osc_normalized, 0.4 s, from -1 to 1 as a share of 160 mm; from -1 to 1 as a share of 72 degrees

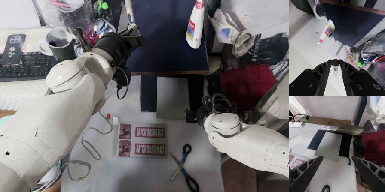R 509 -199 162, 65 16 -74, 24 -97 1, 82. L 549 39 552, 88 -34 -34, 10 82 -56, 21. Camera 102 -8 1051, 46 1 -89, 3 -100 0

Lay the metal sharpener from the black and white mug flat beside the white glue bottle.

[0.000, 0.000, 0.000, 0.000, 0.000, 0.000, -1.00, 0.241, -0.335, -0.385, 0.245, 0.081, -0.232, 1.00]
